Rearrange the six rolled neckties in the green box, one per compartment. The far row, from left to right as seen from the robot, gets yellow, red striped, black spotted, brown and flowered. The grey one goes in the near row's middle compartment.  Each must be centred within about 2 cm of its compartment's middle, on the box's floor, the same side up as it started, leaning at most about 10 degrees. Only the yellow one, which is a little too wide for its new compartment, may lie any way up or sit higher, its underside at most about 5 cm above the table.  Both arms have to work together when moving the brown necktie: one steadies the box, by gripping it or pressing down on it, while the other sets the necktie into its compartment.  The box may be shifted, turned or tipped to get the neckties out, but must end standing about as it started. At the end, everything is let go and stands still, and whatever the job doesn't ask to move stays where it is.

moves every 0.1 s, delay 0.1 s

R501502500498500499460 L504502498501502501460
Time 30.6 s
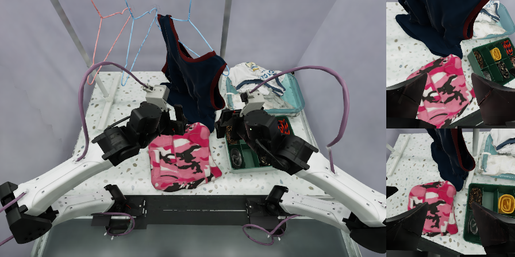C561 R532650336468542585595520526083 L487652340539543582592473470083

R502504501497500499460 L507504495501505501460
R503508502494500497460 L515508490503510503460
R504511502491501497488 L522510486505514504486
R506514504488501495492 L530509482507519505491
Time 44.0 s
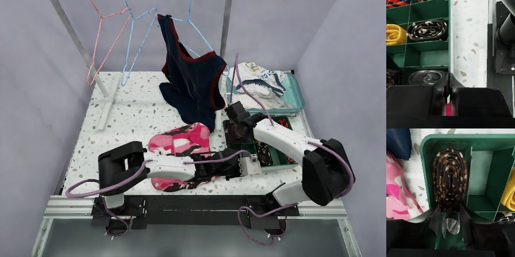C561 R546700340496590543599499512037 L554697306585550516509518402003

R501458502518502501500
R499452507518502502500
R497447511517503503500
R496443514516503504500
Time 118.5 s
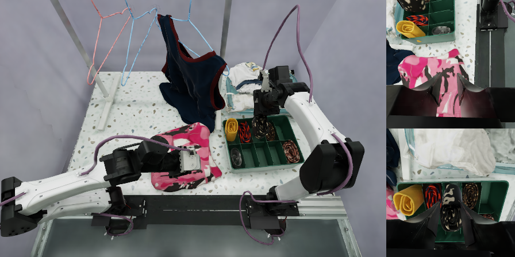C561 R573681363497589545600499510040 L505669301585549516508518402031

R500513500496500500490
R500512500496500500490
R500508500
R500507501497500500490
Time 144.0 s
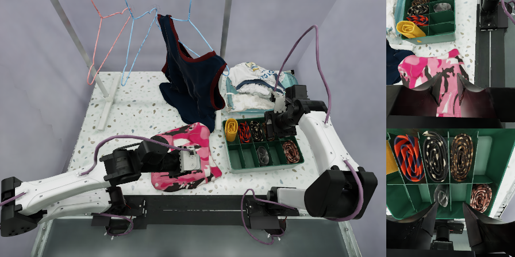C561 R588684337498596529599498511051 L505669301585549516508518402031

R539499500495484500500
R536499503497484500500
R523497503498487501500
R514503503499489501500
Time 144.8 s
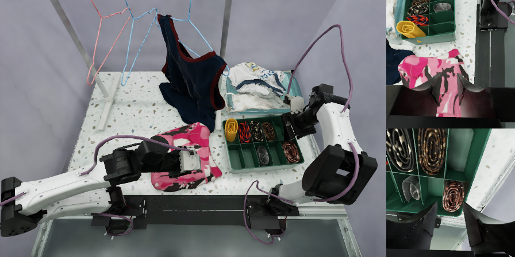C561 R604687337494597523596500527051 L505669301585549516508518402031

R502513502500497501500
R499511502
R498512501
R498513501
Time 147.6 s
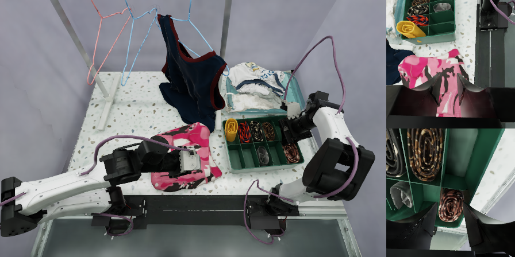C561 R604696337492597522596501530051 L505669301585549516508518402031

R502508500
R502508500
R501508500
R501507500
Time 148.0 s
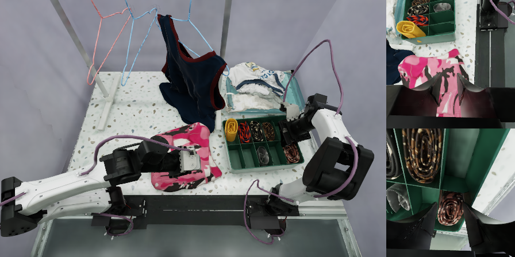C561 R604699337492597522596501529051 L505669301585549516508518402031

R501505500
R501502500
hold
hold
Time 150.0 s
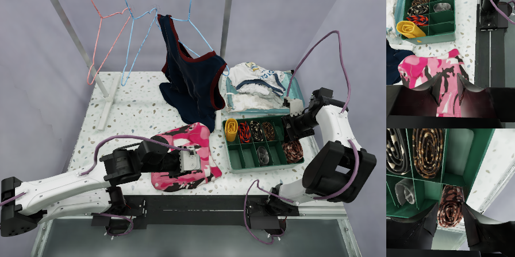C561 R605687338492597524596501530047 L505669301585549516508518402031

R499446496500500499490
R499445496499500500490
R496452509501500500490
R493463520502500500490
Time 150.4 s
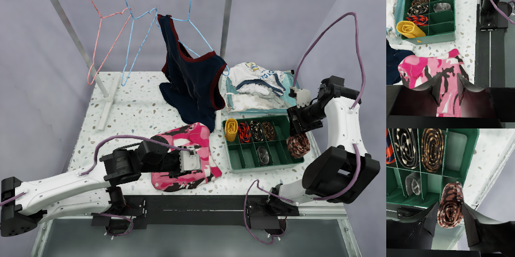C561 R605673340493596528595498530047 L505669301585549516508518402031

R491479521
R491487529503501501490
R494490534506502500490
R496489539509502499490
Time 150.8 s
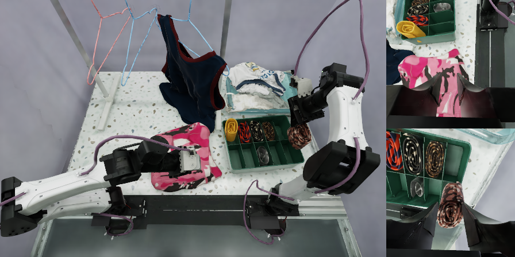C561 R603670348492595529595498531047 L505669301585549516508518402031

R498489537510502498490
R499493534509502498490
R499495530508502499490
R500497529508502499490
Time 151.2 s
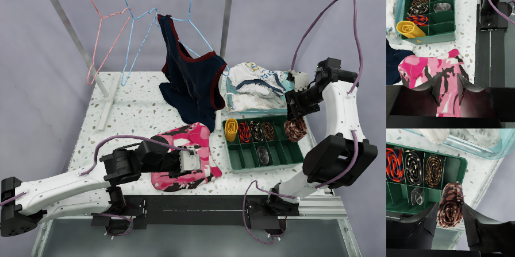C561 R603671355493594533595497530047 L505669301585549516508518402031

R500497527507502499490
R499494523507502498490
R499496518506501499490
R499497515505501499490
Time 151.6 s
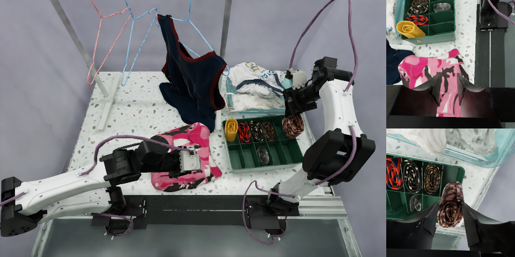C561 R602672359493593536595496530047 L505669301585549516508518402031

R500501512504501499490
R500504510503501499490
R499507508
R499505508
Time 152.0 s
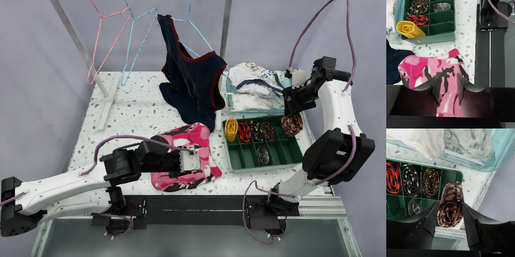C561 R603674361493592538595494530047 L505669301585549516508518402031

R499501508503501499490
R499499507503501499490
R499498506
R498497505
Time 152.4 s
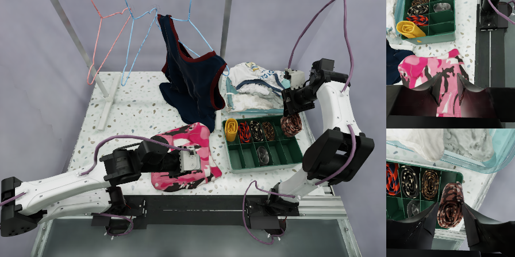C561 R603675361494592538595494530047 L505669301585549516508518402031

R498495506
R498495505
R499495505
R499495505
R499495505
R499495505
R499495505
R499495505
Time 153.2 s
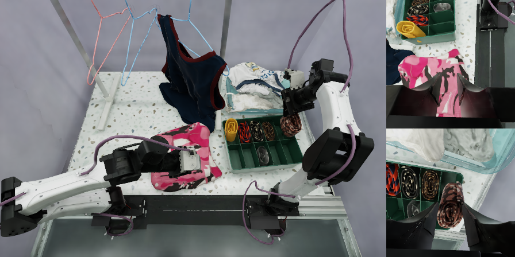C561 R602675361494592539595494530047 L505669301585549516508518402031

R500496504
R501496503
R502496502
R502496502
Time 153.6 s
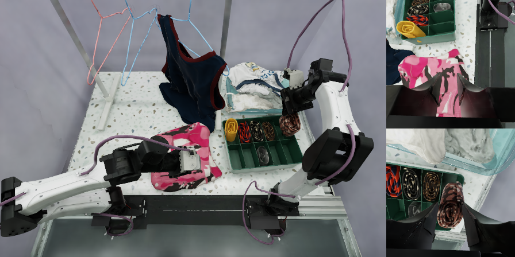C561 R602675362493592539595494529047 L505669301585549516508518402031

R502496501
R502496502
R502496502
R502496502
R502496502
R502496502
R502496502
R501497501
R501498501
hold
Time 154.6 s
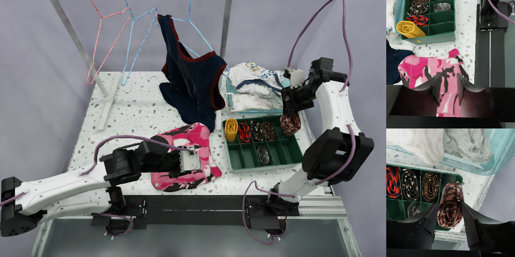C561 R602674363494592540595493529047 L505669301585549516508518402031

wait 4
R499503500
R499506501
R499507502
R498510502
R497513501
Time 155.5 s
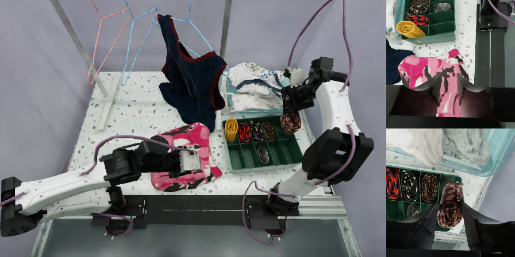C561 R602674364495591542595492529047 L505669301585549516508518402031

R497515500
R497516498497501501490
R498515497496501501490
R498513496496501501490
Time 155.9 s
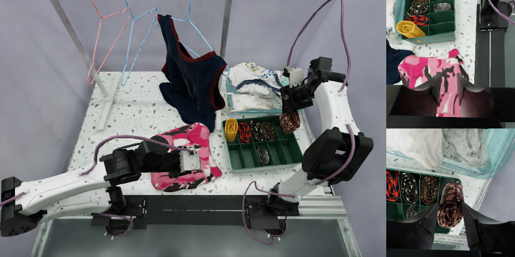C561 R602674365495590543595491529047 L505669301585549516508518402031

R498513496496501501490
R498512496497501501490
R498512496497500502490
R498512496497500502490
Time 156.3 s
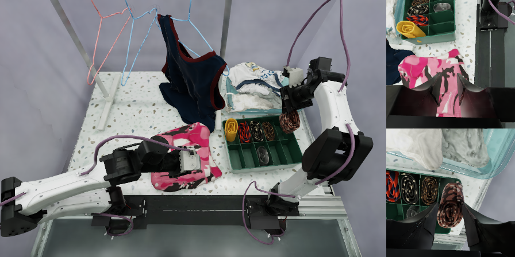C561 R602675365496590543595491529047 L505669301585549516508518402031

R498512495496500502490
R498512495496500502490
R498512495497500502490
R498512495497500502490
R498512495497500501490
R498512495497500502490
R498512495496500502490
R498512495496500502490
R498512495496500502490
R498512495496500502490
R498511495497500502490
R498511495497500501490
R498508495
R499505497
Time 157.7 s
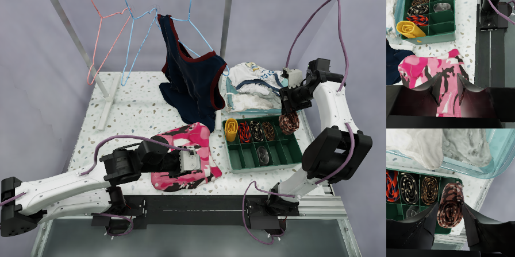C561 R602677364495591541595492529047 L505669301585549516508518402031

R499504498
R499504498
R499504498
R499504498
R499504498
R499504498
R499502499
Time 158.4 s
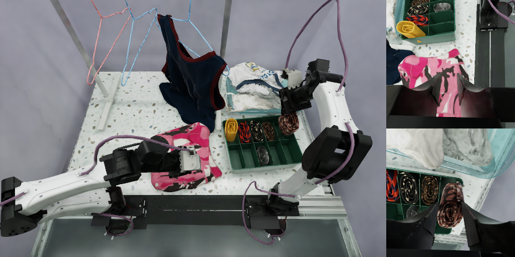C561 R602678364495592540595493529047 L505669301585549516508518402031

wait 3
R500504501499500501490
R500508501497500501490
R500512501496500501490
R501516501495500501490
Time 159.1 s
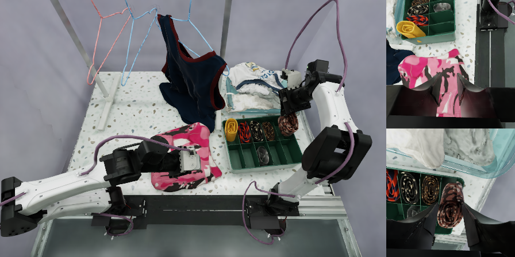C561 R601679364494592538596494529047 L505669301585549516508518402031

R501511501497500501490
R501509501497500500490
R501508500
R501509500497500500490
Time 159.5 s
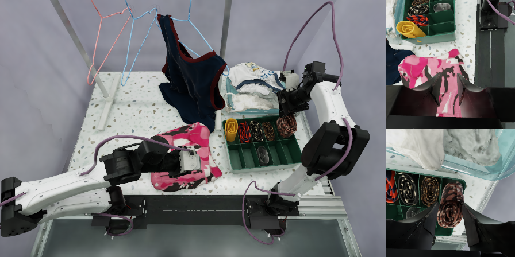C561 R602682364493593535596496529047 L505669301585549516508518402031

R500510500496500500490
R500511501496500499490
R500510501496500499490
R500505501
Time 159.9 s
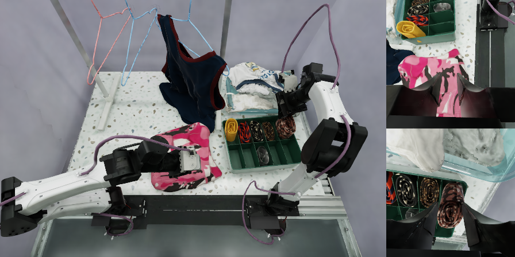C561 R601686364493594532596497529047 L505669301585549516508518402031

R501502500
hold
hold
hold
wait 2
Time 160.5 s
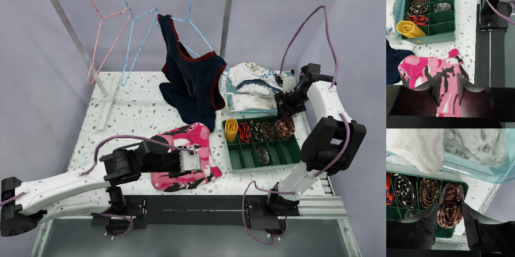C561 R601686364494595531596497529047 L505669301585549516508518402031

hold
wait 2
R499504501498500499490
R499509502497500499490
R499515503495500499490
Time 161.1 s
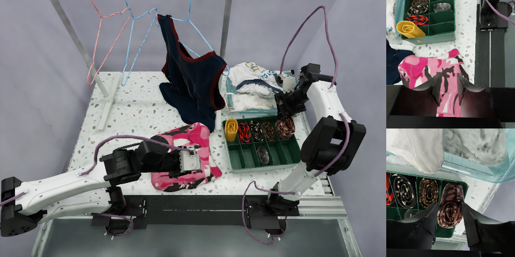C561 R601688364494596529596497529047 L505669301585549516508518402031

R499517503494500499490
R500511503496500499490
R501508503
R501506503
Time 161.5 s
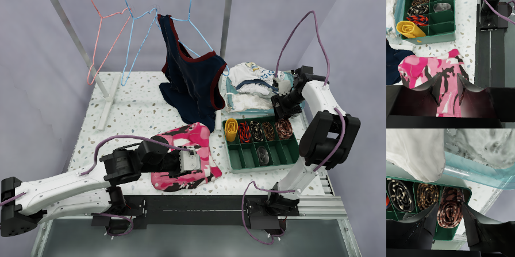C561 R601693365495597524595498530047 L505669301585549516508518402031

R501507502
R500508502500500500490
R500511501
R499514499
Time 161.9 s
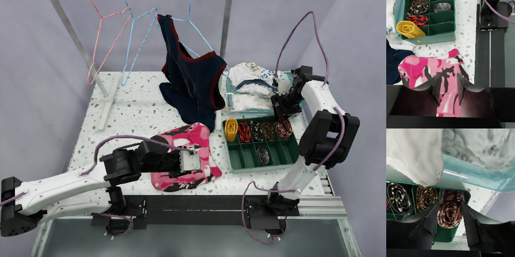C561 R601693366495597525595497530047 L505669301585549516508518402031

R499515498
R499515498
R499511499
R499508499
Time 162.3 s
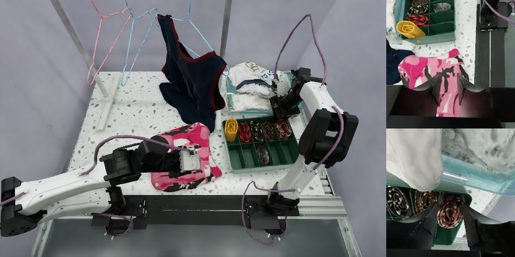C561 R601696366495597524595498530047 L505669301585549516508518402031

R499506499
R499505499
R500505499
R499505499
R499505499
R499505499
R499505499
R500505499
R500505499
R500504499
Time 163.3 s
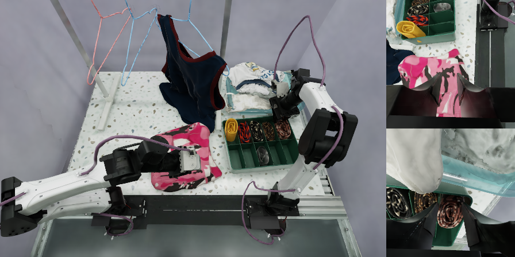C561 R601697366495597524596498530047 L505669301585549516508518402031

R500503499
R500502499
R500502499
R500502499
R500502499
R500502499
R500502499
R500502499
R500502499
R500502499
hold
R500501499499500500514
R500500499499500500507
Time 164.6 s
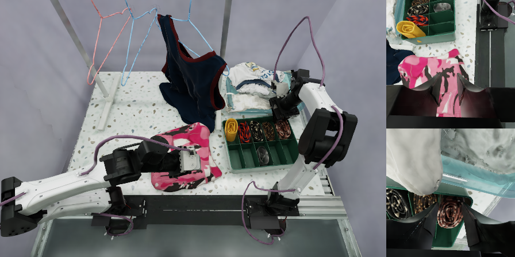C561 R601698366495597524596497529047 L505669301585549516508518402031

R500499499499500500506
R500497499
R500496499
R500496499
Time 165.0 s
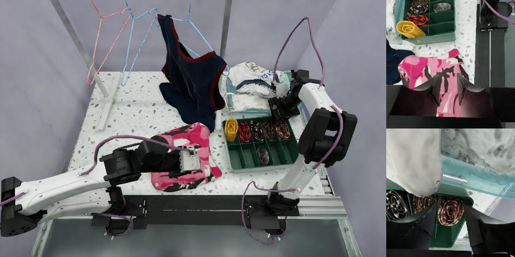C561 R601698365495597523596498529054 L505669301585549516508518402031

R500496499
R500496499
R500496499
R500496499
R500496499
R500496499
R500496500
R500496501
R500496503
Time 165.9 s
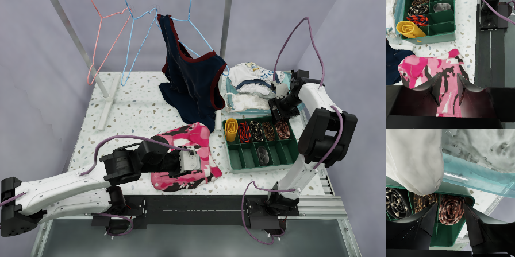C561 R601698364495597522596499529054 L505669301585549516508518402031

R501496504
R501496504
R501496504
R501489503
R501481502
R500466501
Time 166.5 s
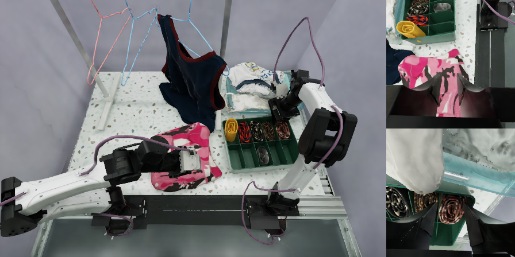C561 R601696365495597522596499529054 L505669301585549516508518402031

R499454498
R493446488505502501500
R487442478508503502500
R477444464513506504500
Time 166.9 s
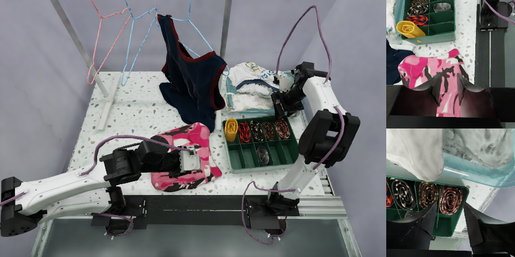C561 R600683363496596526596497528054 L505669301585549516508518402031

R468448458517508505500
R464462456518508507500
R466471465517508507500
R473478477516508507500
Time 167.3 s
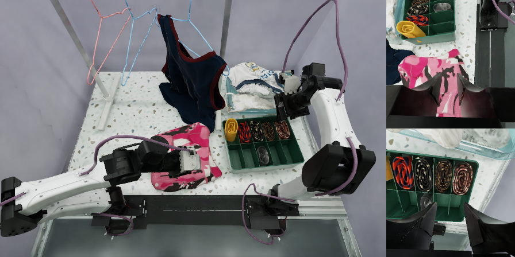C561 R592671349495592539597496523054 L505669301585549516508518402031

R478483485515507506500
R482487489513506506500
R484488492512505505500
R487489496511505505500
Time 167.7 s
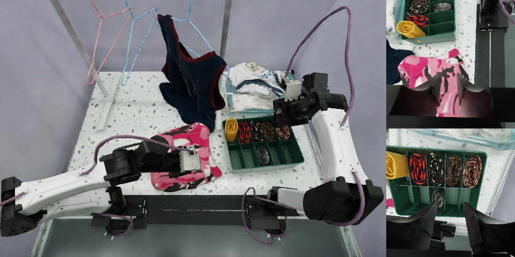C561 R585666342494586550599497516054 L505669301585549516508518402031

R489491498509504504500
R493493500508503503500
R494494501507503502500
R494494501507502502500
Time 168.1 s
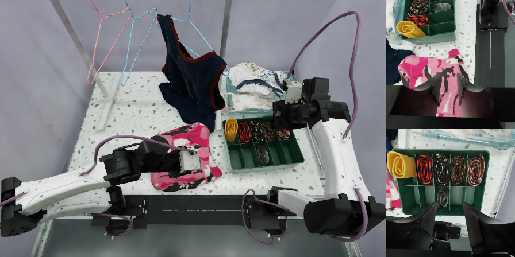C561 R583665340494584553599499514054 L505669301585549516508518402031

R494494500507502502500
R494493500507503502500
R496494501507503501500
R497495503506502501500
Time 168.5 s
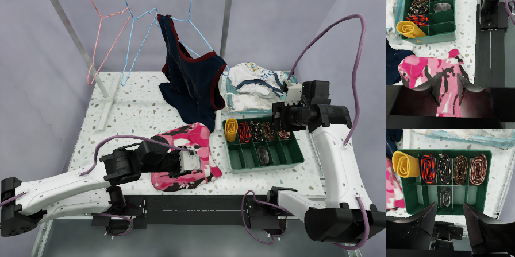C561 R581663339493583556599500513054 L505669301585549516508518402031

R499497505505502501500
R501498506504502500500
R501499506504502500500
R501499506504501500500
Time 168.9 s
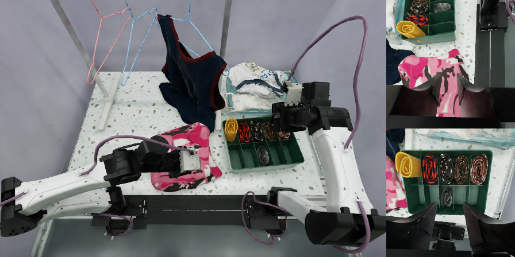C561 R581663338493582556599500513054 L505669301585549516508518402031

R501499506504501500500
R501499506504501500500
R501498506504501500500
R500498506504501500500
R500498506504501500500
R501498506504501500500
R501498506504501500500
R501499506504501500500
R501498506504501500500
R501498506504501500500
R501498506504501500500
R501498506504501500500
R501498506504501500500
R501499506504501500500
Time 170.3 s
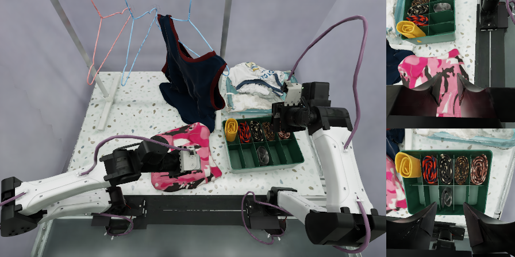C561 R581663339493582557599500513054 L505669301585549516508518402031

R501498504504501500500
R501498503
R501498502
R501499502
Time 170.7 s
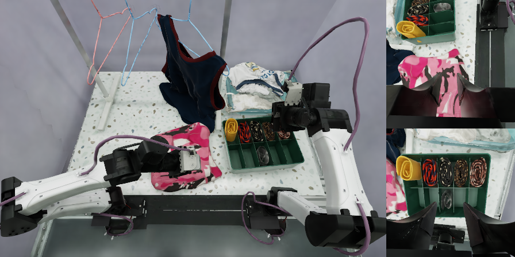C561 R581663339493580559599500512054 L505669301585549516508518402031

done
